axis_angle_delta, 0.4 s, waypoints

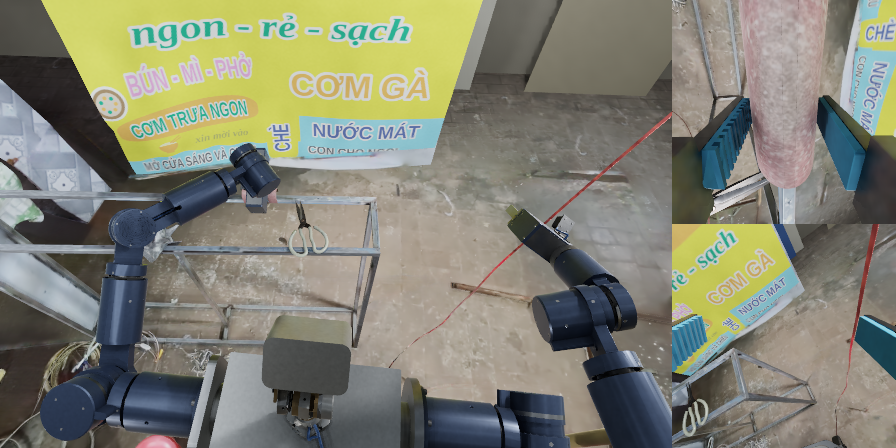R 384 -404 1343, 80 0 -60, -31 -85 -42, 92. L 604 214 1056, 33 2 -94, 94 7 33, 40. Camera -82 -36 2047, 52 3 -85, 9 -100 2

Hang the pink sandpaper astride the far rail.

right position: 0.0 0.0 -0.1; rotation: -0.19 -0.75 -0.64 0.2
left position: 1.2 0.5 -0.2; rotation: 0.04 -0.86 0.52 0.2; gripper: 3.8
